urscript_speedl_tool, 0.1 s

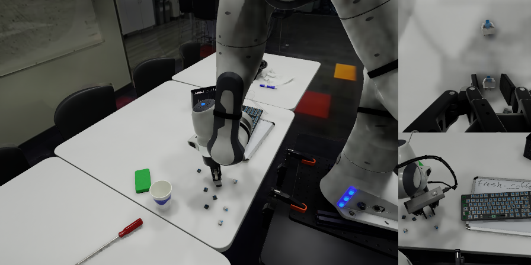R 60 669 574, 17 99 1, 3 1 -100, 34. Camera 689, -1 60 80, 100 2 0

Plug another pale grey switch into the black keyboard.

speedl(in_tool([-0.004, 0.017, -0.013, -0.02, -0.01, -0.03]), a=5)
rq_move(156)
